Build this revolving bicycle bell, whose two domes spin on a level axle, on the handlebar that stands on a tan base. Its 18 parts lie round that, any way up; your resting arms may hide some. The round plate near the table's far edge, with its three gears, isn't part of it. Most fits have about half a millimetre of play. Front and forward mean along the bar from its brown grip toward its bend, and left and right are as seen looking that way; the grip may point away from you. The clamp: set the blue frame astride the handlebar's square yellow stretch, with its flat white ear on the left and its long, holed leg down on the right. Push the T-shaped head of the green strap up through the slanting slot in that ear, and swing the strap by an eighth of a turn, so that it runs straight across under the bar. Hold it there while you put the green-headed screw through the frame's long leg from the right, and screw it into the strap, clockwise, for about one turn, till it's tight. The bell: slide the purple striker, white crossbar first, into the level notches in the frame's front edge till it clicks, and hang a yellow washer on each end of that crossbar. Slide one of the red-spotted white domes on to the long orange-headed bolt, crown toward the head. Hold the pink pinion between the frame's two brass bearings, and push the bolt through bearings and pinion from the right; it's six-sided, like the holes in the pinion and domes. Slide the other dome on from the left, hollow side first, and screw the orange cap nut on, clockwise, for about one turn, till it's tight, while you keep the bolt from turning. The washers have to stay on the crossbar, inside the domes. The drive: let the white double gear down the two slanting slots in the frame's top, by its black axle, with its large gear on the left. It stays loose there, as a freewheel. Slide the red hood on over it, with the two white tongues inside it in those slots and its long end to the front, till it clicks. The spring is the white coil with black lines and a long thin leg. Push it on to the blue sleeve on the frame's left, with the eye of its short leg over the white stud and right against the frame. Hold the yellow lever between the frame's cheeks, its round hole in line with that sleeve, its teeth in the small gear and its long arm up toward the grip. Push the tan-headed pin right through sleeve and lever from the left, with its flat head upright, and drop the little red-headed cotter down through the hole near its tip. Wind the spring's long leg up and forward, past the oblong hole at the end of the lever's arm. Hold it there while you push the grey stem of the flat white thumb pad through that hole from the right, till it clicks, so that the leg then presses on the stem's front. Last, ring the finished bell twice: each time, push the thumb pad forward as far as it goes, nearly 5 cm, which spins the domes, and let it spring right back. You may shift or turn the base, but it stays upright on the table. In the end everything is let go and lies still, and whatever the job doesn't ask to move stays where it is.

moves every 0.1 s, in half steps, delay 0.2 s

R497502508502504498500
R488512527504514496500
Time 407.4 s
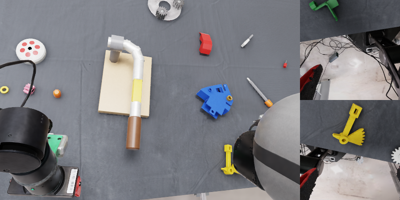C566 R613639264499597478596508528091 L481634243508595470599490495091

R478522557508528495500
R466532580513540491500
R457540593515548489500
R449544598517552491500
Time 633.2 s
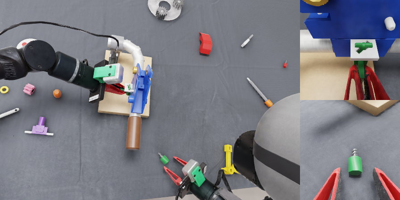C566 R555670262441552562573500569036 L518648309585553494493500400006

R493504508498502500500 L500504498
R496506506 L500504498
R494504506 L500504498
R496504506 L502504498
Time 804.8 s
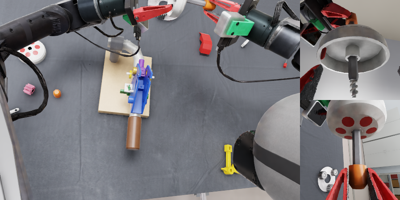C566 R555591343433534566504413549020 L533588345588452503504512599090

L493494487
L493494487
L493494487
L493494487
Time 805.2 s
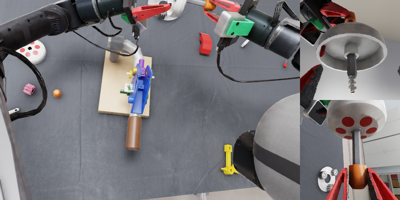C566 R555591343433534566504413549020 L533588346588452503503512599090

L495494488
L497494486504504498500
L497492486504506498500
L497494486502506498500
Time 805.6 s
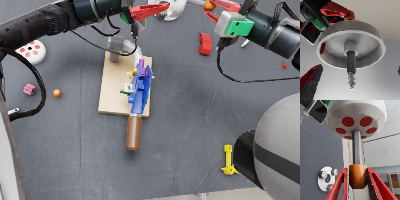C566 R555591343433534566504413549020 L532588346588453504503512599090

L501492486502506498500
L501496490
L501496492
L500498496
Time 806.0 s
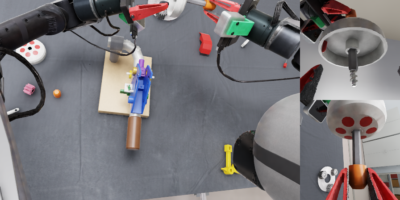C566 R555591343433534566504413549020 L531587345588452502504512599090

hold
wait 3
L496490498
L494478498
L492470501
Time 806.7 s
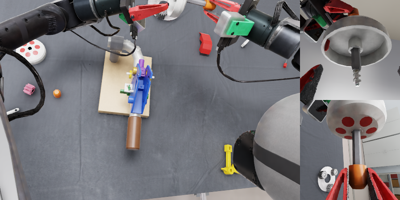C566 R555591343433534566504413549020 L531587344587452501505511599090

L490468503
L490468503
L490468503
L490468505
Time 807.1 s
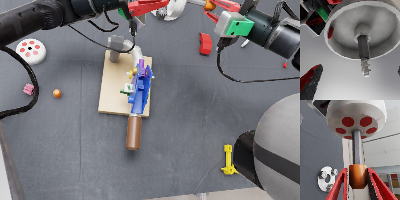C566 R555591343433534566504413549020 L530581343588452499506510599090

L488468503
L488468503
L488468505
L490468505
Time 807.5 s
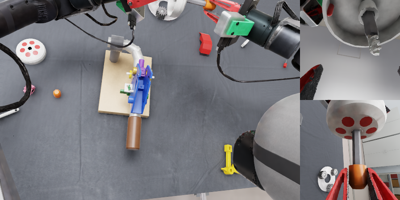C566 R555591343433534566504413549020 L528575343588452500506510599090

L490468503
L490470503
L488470503
L488470505
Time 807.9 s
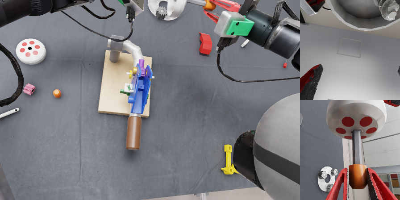C566 R555591343433534566504413549020 L527570343588452500506510599090

L488468505
L490468503
L492472503
L494484504
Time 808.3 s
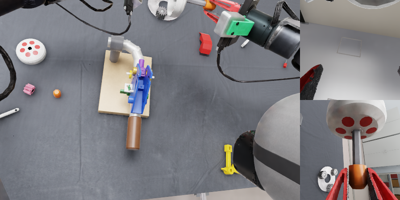C566 R555591343433534566504413549020 L525564343588452500506510599090

L498494504
L500498504
L500498504
L498498504
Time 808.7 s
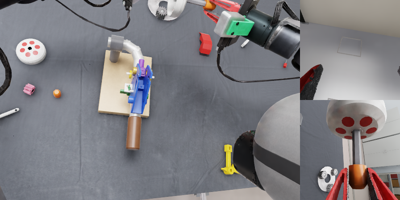C566 R555591343433534566504413549020 L524562343588452500506510599090

L498498504
hold
hold
hold
hold
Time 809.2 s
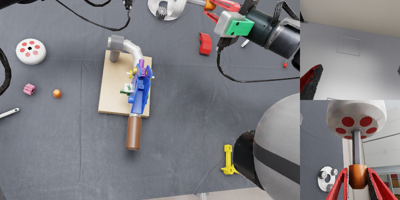C566 R555591343433534566504413549020 L524562344588452501505511599090

L500502498
L502508494502502502500
L503516486504504506500
L504526476507506513500
L503536466511508517500
L501546460510510521500
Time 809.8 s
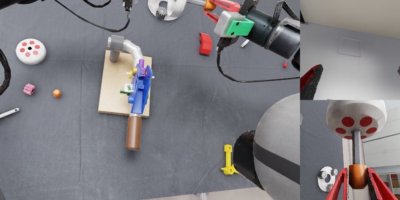C566 R555591343433534566504413549020 L525564342589455498507509599090

L499554454510512523500
L496564450512514527500
L494572447514514529500
L488578447516514533500
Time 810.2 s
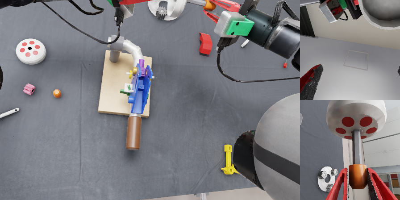C566 R555591343433534566504413549020 L525574333595471488514504599090

L484586445515516535500
L476592444515516537500
L470600446515514541500
L460604449515514543500
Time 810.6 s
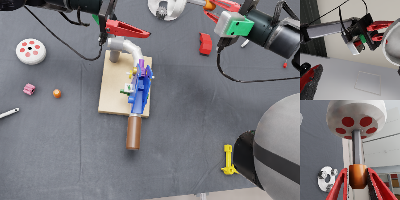C566 R555591343433534566504413549020 L523590323597497476524498597090

L451606454515514543500
L443608458517512545500
L437608461517512547500
L426604468517510547500
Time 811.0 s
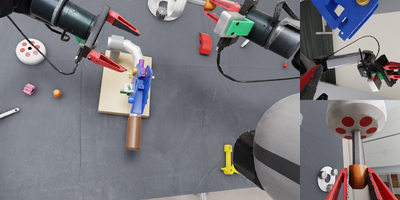C566 R555591343433534566504413549020 L514611314590530469534496594090

L422600476517508547500
L415596480515506547500
L409590483515506547500
L407582489517504547500
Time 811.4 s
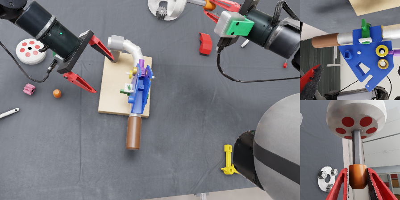C566 R555591343433534566504413549020 L499631309573561470540498592090

L406572495517504545500
L406562499517502543500
L406556503515500541500
L407546505515500539500
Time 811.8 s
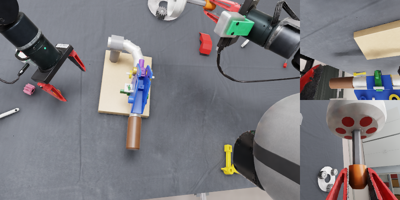C566 R555591343433534566504413549020 L481646309549584478542500591090

L413538506515500535500
L421530506514500533500
L427524507512500531500
L437518507512500525500
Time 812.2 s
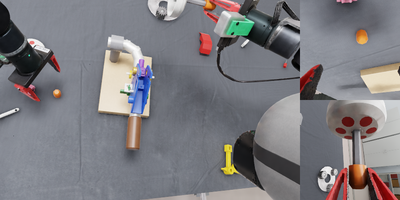C566 R555591343433534566504413549020 L464653311526596488541500591090

L447514508510498521500
L454510505509498519500
L466508503505500514500
L478506500503500508500
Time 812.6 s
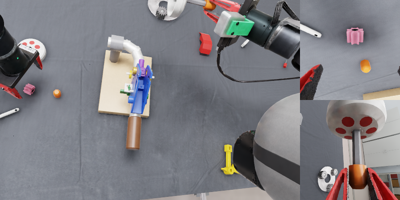C566 R555591343433534566504413549020 L453655313512599496540499592090

L488506499
L494504498
L496504500
L496504500
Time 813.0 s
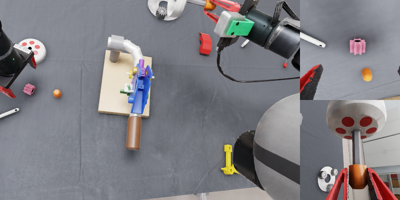C566 R555591343433534566504413549020 L451655313509600497540499592090

L498502500
hold
hold
hold
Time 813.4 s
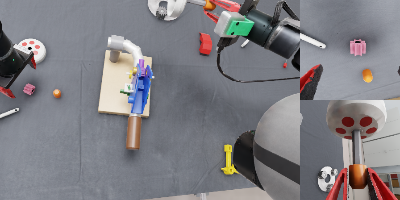C566 R555591343433534566504413549020 L451656313508600497540499592090

L500510502500500500460
L502520502500500500460
L504522502500498500460
L504520504500498500467
L504518504500498500480
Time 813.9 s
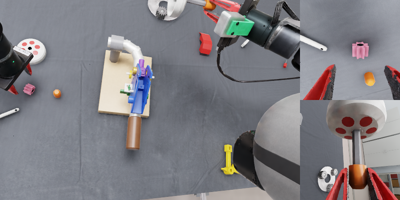C566 R555591343433534566504413549020 L450658312507600497539500592045

L502518502502498500493
L504516502
L504514502
L504512502
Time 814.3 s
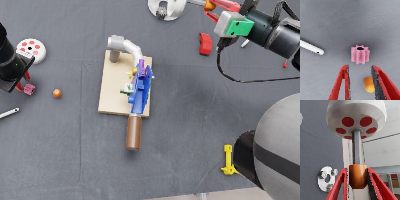C566 R555591343433534566504413549020 L450662313507600497539500592025

L502512502
L502510502
L502510502500498500500
L502510504
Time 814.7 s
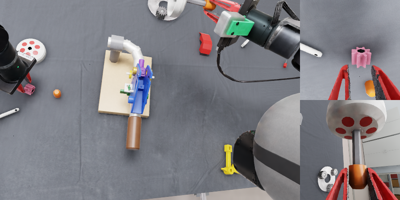C566 R555591343433534566504413549020 L450664312507600497538500592025

L502508504
L502506504
L504506504
L504506504
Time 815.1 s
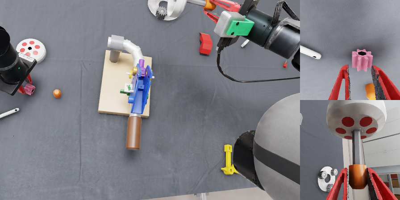C566 R555591343433534566504413549020 L450665313507600497538500593025

L502506502
L500506502
L502506502
L502506504500498498500
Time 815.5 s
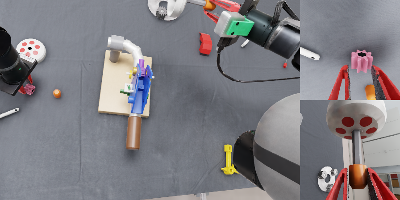C566 R555591343433534566504413549020 L451666313507600497538500593025

L502506504
L502506502
L504506500
L504506502
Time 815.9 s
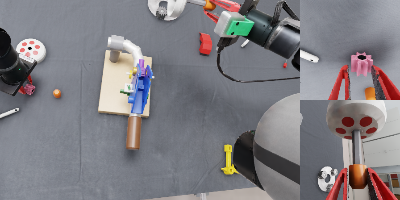C566 R555591343433534566504413549020 L450667313507600497537500593025

L504506502
L504504502
L502502502
L502500504
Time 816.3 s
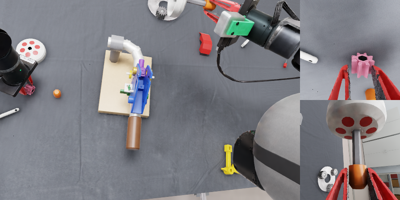C566 R555591343433534566504413549020 L451668313507600497537500593025

L502500504
hold
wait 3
L500500500500500500474
L500500500502500500474
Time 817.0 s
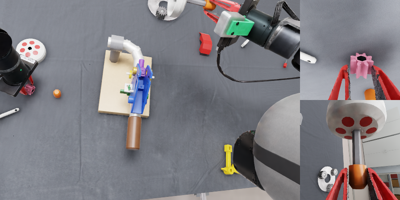C566 R555591343433534566504413549020 L451668313508600497536500593025

L500500500500500500488
L498500500500500502488
L500500500500498502488
hold
hold
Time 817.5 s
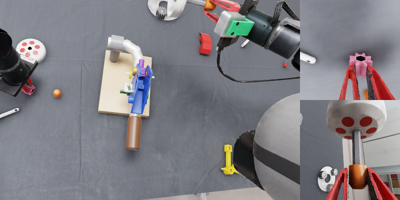C566 R555591343433534566504413549020 L451668313508600498536499593012

hold
hold
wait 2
R500504498
R502520494502500500490
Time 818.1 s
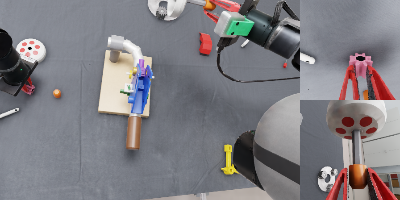C566 R555591343433534566504413549020 L451668313507600498536499593012

R507540490506500500490
R511566481506498498490
R518584471506498498490
R523594462506498498490
R524600450506498498490
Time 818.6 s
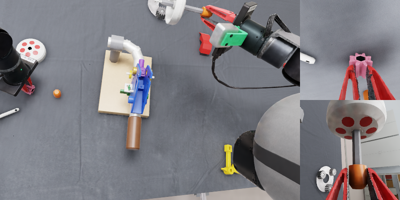C566 R556599341433529568504409542020 L451668313507600498536499593012

R525600440506498498490
R525596432506498498490
R526590424506498498490
R526578424506498498490
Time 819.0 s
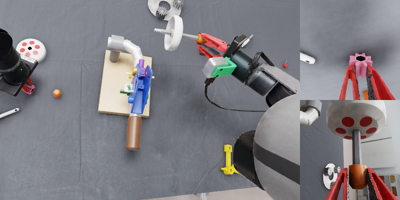C566 R560615332432523570502406533020 L451668313507600498536499593012

R524566426504498498490
R521552433502500498490
R514538445502500498490
R509524465
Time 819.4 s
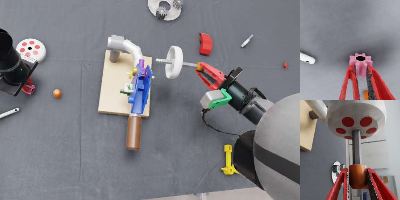C566 R565626319432519570501404527020 L451668313507600498536499593012

R505512480
R503504490
R500500496
R500498496
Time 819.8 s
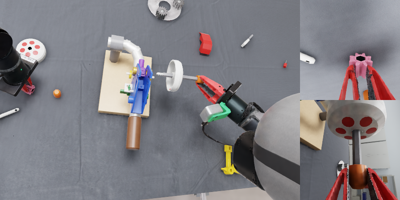C566 R566629315432519571500404527020 L451668313507600498536499593012

R500498496
R500498496
hold
hold
hold
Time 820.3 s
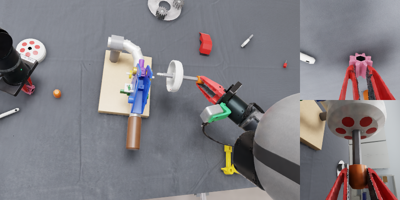C566 R566629315432519571501404527020 L451668313507600498536499593012

hold
L498488500
L498476498
L498468498
L496466504
L492466501
L492464499
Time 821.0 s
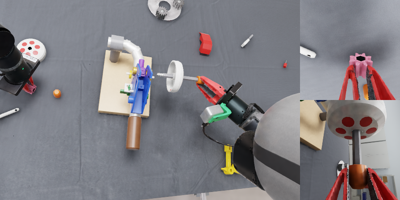C566 R566629315432519571501404527020 L452665313507600498537499593012

L494464500
L494476502
L496486502
L496492500
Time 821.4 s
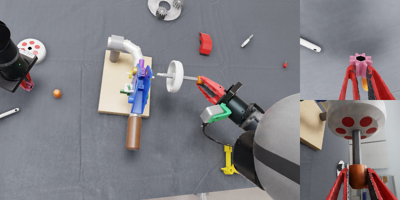C566 R566629315432519571501404527020 L452660314507600498537499593012

L496492500
L496492500
L496492500
L496494500
L496498500
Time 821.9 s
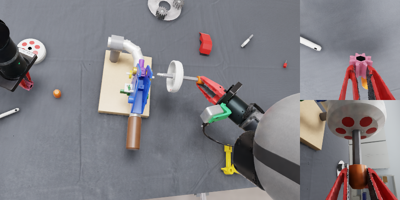C566 R566629315432519571501404527020 L452660314507600498537499593012

hold
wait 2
L512494507500500498490
L544480523496494496490
L591458547490486493490
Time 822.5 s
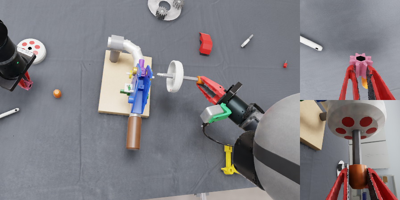C566 R566629315432519571501404527020 L452659313508600498536499593012

L645436567489486491490
L683414572486486493490
L702394561484486497490
L709382544482488501490
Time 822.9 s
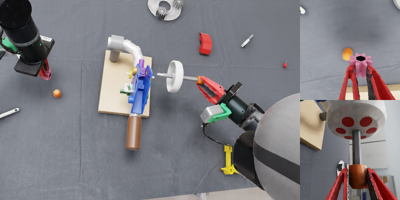C566 R566629315432519571501404527020 L473648322513599489521508597012

L707378521482492505490
L691384500483494509490
L662400484487496511490
L624422479491500509490
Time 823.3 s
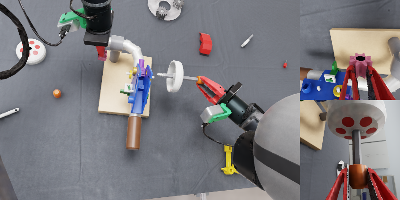C566 R566629315432519571501404527020 L510625327512596476508523597012

L579454484493502508490
L533482494
L510498499
hold
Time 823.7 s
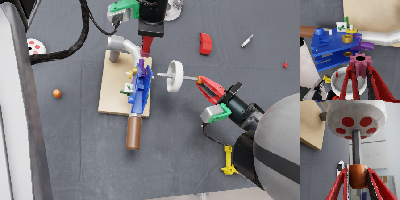C566 R566629315432519571501404527020 L527614324508596472507528596012

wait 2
R494502502 L500504498
R490502501 L500508496
R490504501500502502490 L500510494
R486504501 L500512496
R484504501500502502490 L500512496500500500490
